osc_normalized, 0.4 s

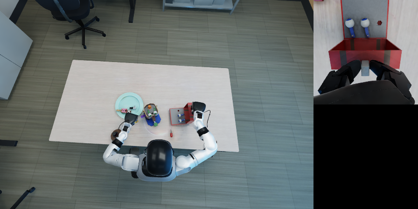R 368 -239 168, 0 2 -100, 99 14 0, 13, tips -8 72 128, -8 91 127, -47 41 57. L 270 193 76, 0 1 -100, 91 -42 -1, 13, tips 2 73 121, 1 94 126, 45 46 56. Camera 65 16 1132, 32 1 -95, 8 -100 1

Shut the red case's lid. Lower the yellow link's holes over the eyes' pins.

[-0.024, 0.172, 0.016, -0.072, -0.012, 0.004, 1.00, 0.000, 0.000, 0.000, 0.000, 0.000, 0.000, 0.000, 0.000, 0.000, 0.046, -0.068, 0.270, 0.001, -0.007, -0.013, 1.00, 0.000, 0.000, 0.000, 0.000, 0.000, 0.000, 0.000, 0.000, 0.000]
